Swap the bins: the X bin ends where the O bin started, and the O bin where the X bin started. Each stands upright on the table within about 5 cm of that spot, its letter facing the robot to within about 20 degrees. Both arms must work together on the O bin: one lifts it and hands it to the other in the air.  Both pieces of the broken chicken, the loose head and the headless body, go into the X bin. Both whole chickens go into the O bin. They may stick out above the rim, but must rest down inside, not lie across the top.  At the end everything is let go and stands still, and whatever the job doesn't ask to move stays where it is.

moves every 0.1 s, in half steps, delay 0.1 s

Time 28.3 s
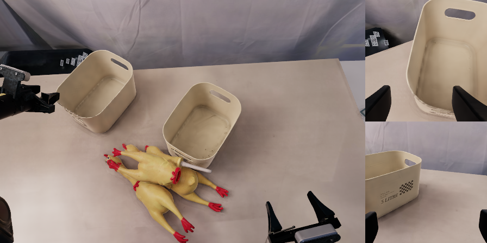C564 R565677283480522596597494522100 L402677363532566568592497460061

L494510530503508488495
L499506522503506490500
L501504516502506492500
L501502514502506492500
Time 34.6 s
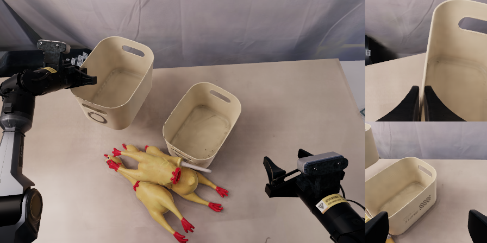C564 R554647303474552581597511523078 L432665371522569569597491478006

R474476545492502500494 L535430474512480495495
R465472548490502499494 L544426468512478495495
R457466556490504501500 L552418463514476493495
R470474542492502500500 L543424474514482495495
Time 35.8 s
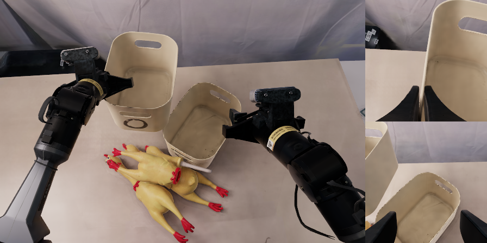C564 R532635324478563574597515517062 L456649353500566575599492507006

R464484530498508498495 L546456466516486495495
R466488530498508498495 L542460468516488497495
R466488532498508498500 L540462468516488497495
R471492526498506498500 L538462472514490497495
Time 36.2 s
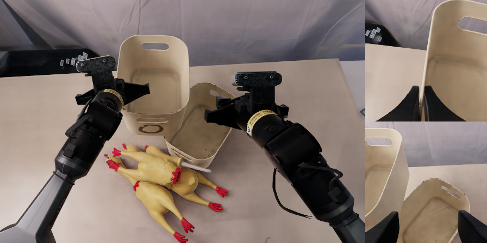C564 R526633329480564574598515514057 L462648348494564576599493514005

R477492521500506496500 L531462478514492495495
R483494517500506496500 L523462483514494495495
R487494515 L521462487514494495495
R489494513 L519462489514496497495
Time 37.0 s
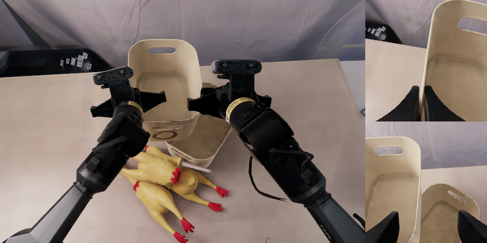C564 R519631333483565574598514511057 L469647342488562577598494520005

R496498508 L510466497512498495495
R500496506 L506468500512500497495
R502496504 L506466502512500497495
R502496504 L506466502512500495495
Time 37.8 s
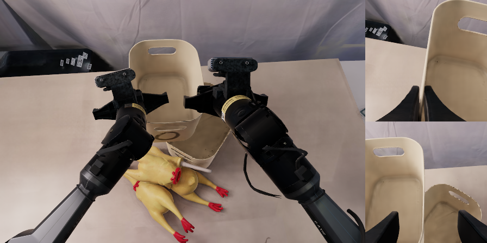C564 R518631334483566574599514510057 L470647341486562578597494522005

R502498502 L506468502510502497495
R504498502 L506468502512502497496
R504498504 L508468502512502497495
R504498504 L508470502510502495495
R504498502 L508470502510502495496
R504498502 L506470504510502495496
R504498502 L508470502510502495496
R504498504 L508470502512502497496
R504498504 L508470502512502497496
R502498502 L506470504510502495496
R502498502 L508470502510502495496
L508470502510502495496
L508470502510502495496
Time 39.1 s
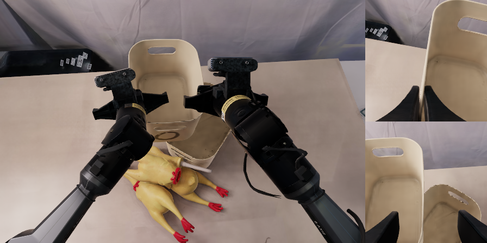C564 R518631334484565574599513510057 L470647341486561578597494522005

L508470502510502495496
L508470502510502495496
L508470502510502495496
L506472502510502497496
L506476502508502496496
L504480502508502498496
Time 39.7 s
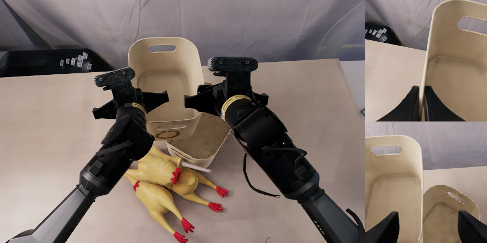C564 R518631334485565574599513509057 L470645342486560579597493522005

L504484502506502498496
L504486500506502498496
L504486500504502498496
L504488500
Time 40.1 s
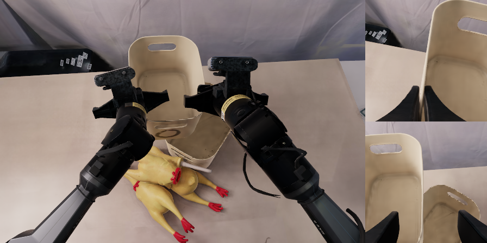C564 R518631334485565574599513509057 L471645342486560579597492522005

R498506506 L502488500
R495512512 L502488500
R488526527500500502495 L502488500
R482538541500498506495 L502488500
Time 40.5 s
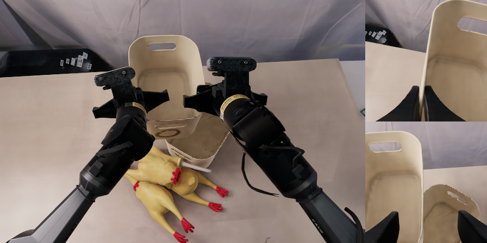C564 R517633335485566574599513509055 L471645342486560579597492522005

R479550553500498506500 L502488500
R477558557498498506500 L502490500
R479556555498500506500 L502490500
R483550551 L502490500
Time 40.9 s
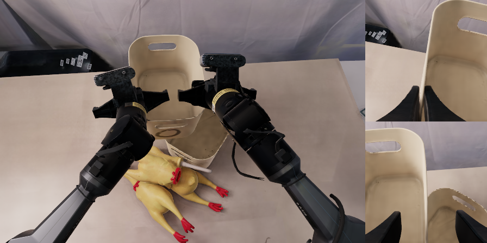C564 R514641344484566573599514509053 L471645342487559579597492522005

R488538543 L502490500
R490528538 L502490500
R492516528 L502490500
R493508522 L502492500
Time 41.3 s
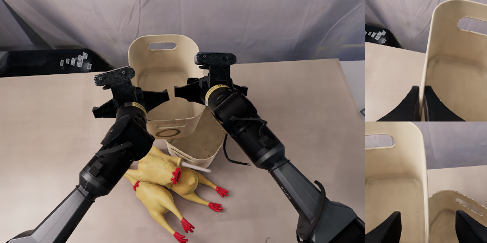C564 R513648350484567572599514509053 L471644342487559580597492522005

R495498514502498506460 L502496500
R498494508502498506460
R498494506502498504463
R498494504504498502482
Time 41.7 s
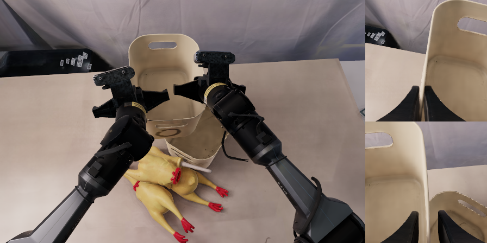C564 R512649351483567572598516508011 L471644342487559580597491522005

R500492504
R500494504
R500494504
R500494504 L500498500502502500540
R500494504 L500500500502502500540
R500494504 L500504500500500500529
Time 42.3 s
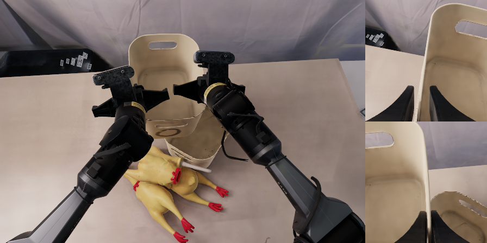C564 R512650351483568572599515509003 L471640342490556582597488520036

R500486502 L496520500494498504509
R500482502504500504498 L496528500492498506500
R500482502504500504498 L496528500492498506500
R500482502506500504498 L496528500492498506500
R500480502506500506498 L497518488492498506500
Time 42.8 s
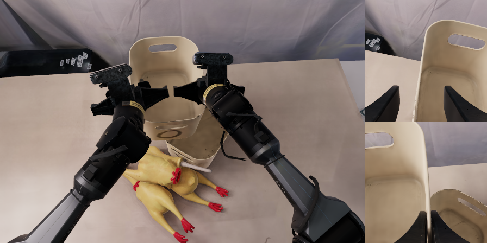C564 R512651351484569571599514509003 L471639342490555583597487520044

R500480502506500506498 L499506478490498505500
R516480503506500504498 L496490460490498505500
R532478504506502504498 L491480443490496507500
R558474503506504504498 L485494449490498507500
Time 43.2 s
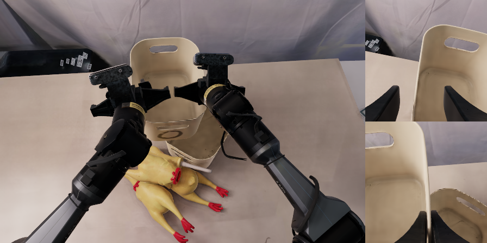C564 R514653351486570570599513508003 L473634337491554584597486519044

R574466502508506506498 L482510461488498507500
R576462500510504507498 L479526473487498509500
R578462500512504507498 L485546483485502509500
R578464500512504507498 L488560491483508509500
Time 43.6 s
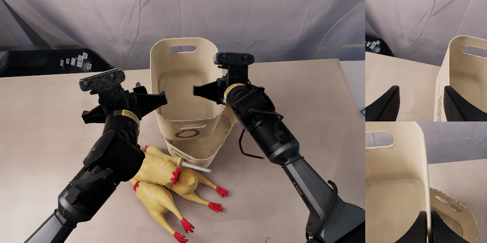C564 R526652351489570570599511504003 L471630333492553584597486518044

R582464502510504507498 L494564500483512509500
R556466503510502507498 L498554502486510507500
R556466501510502507498 L502560508486514507500
R562466499512504507498 L505568512486520505500
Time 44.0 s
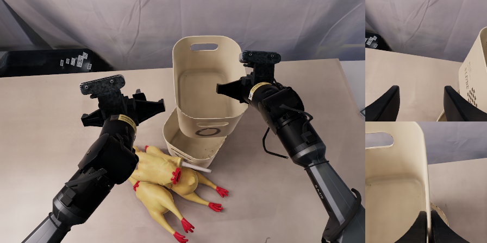C564 R539651351491570571599511501003 L471635332497556583598487513044

R576466500512506507498 L509578517484526505500
R556466503512504505498 L507566512486520505500
R556466503512504505498 L509568511486520505505
R562466501512504505498 L511574513486522507500
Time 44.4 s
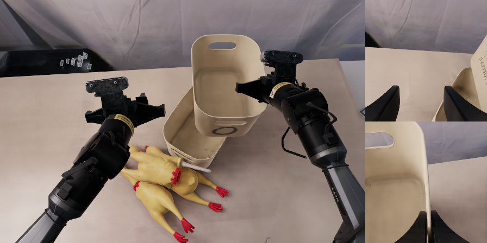C564 R552651351494570571600510498003 L473641334508559581599487500046

R578466502512504505498 L513582517486526507500
R556466501512504505498 L509572513488520505500
R556466501512504505498 L513578513486520507500
R564466502512504505498 L517590515486524507500
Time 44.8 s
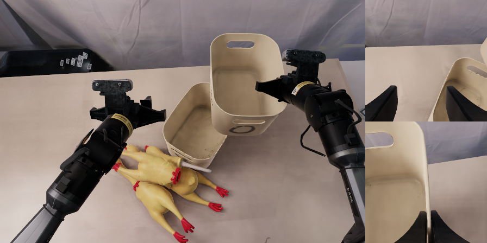C564 R563650351496570571599509496003 L475646336517559579598487488048

R578466502512506505498 L519600517483528509500
R558468503512504503498 L513586513486520507500
R558468501512504503498 L515588513486520507505
R564466502512506503498 L519592513488522507505
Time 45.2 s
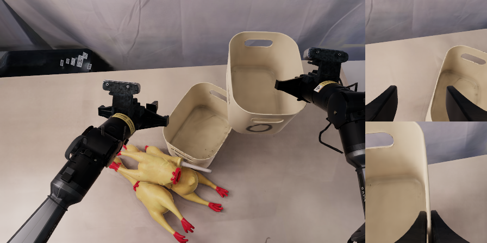C564 R574650352498570572599509493003 L479655338526562574596489475050

R578466502512508503498 L523602515488528507500
R558466501512506503498 L518590509486520507500
R552468503510504503498 L516586509488518507500
R546470505510504503498 L514580507488516505500
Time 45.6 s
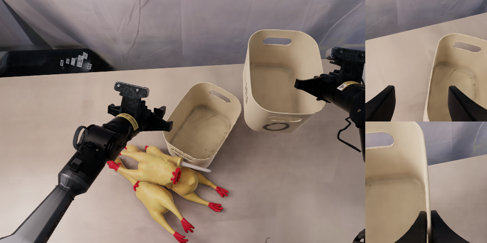C564 R586648351501569573599508490003 L483663341535563569592490463053

R548472505510504503498 L514580509488518505500
R542476504508504502498 L512578505488514505500
R534476506508502502498 L508572502488512505500
R524476505508502504498 L506562500488510505500
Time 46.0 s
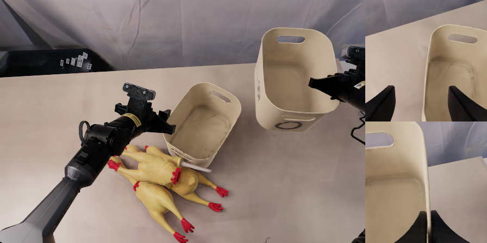C564 R594647351503568573599508489003 L486670342540564565589491455053

R520476505508502504498 L502558500488508505500
R516478505508502504498 L502554500490506503500
R516478505508502502498 L502552500490506503500
R516478505508504502498 L502552500490506503500
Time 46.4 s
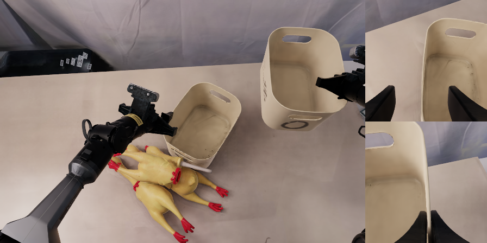C564 R597647351503568573599508488003 L487673343542565563587491451053

R516476505508504502498 L500554500488506503500
R514476505508502504498 L498550500488504503500
R508478504508502504498 L496544498490502503500
R502478504508502504498 L496538496490502501500
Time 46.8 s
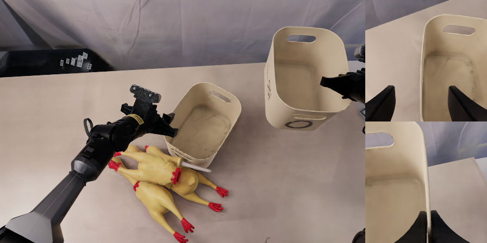C564 R600647351504568573599508488003 L488676343543566561585492449053

R498478504508502504498 L496536496490502501500
R498478504508502502498 L496536496490502501500
R498478504508502502498 L494536496490500501500
R498478504508502504498 L494536496490500501500
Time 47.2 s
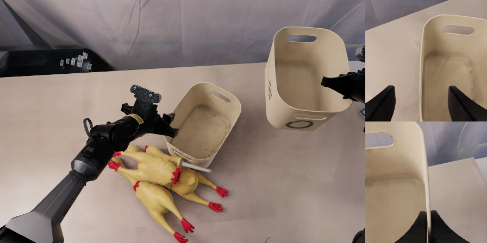C564 R600647351504568573599508487003 L488675343544566561585492448053

R498478504508502504498 L494538496490500501500
R498478504508502504498 L494538496490500503500
R498478504508502504498 L494538496490500503500
R498478504508502502498 L494538496488500501500
R498478504508502502498 L494538496488500501500
R498478504508502504498 L494538496488500503500
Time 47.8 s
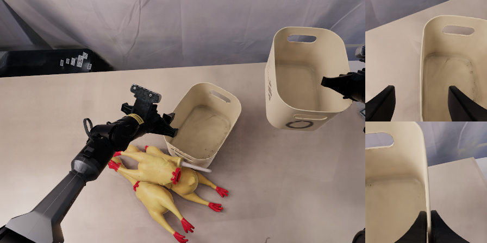C564 R600647351504568573599508488003 L488675343544565562585492448053

R498478504508502504498 L496538494488500501500
R498478504508502504498 L496538494488500501500
R498478504508502502498 L496538494488500503500
R498478504508502502498 L496538494488500501500
R498478504508502504498 L496538494488500501500
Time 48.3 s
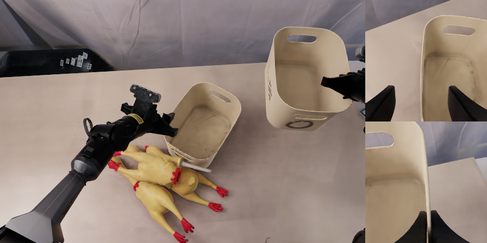C564 R600647351504568573599508488003 L488675344544566562585492448053

R498478504508502504498 L496538494490502503500
R498478504508502502498 L496538494490502501500
R498478504508502504498 L496538494488502501500
R498478504508502504498 L496538494488500501500
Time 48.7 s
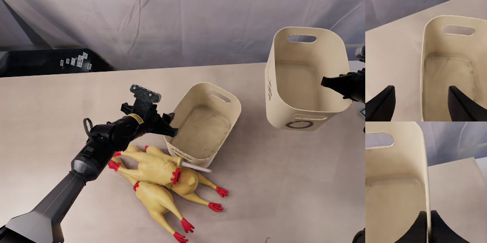C564 R600647351504568573599508488003 L488675344544565562585492448053

R498478504508502502498 L494538494488500503500
R498478504508502502498 L494538494488500503500
R498478504508502504498 L496538494488500503500
R498478504508502504498 L496538494488502501500
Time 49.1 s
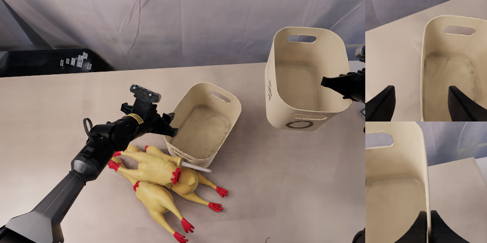C564 R600647351504568573599508488003 L488675344544565562585492448053

R498478504508502502498 L498538494488502501500
R498478504508502502498 L498538494490502501500
R498478504508502504498 L496538494490500503500
R498478504508502504498 L496538494488500503500
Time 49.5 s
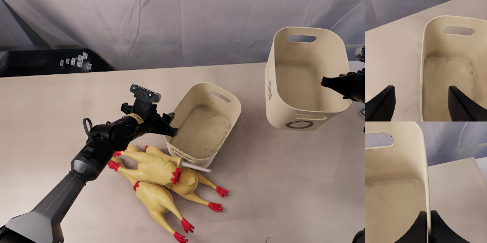C564 R600647351504568573599508488003 L488675344544565562585492448053

R498478504508502502498 L500546498488500503500
R498478504508502502498 L504552504488502501500
R498478504508502504498 L513566515490502501496
R498478504508502504498 L521576527492502502500
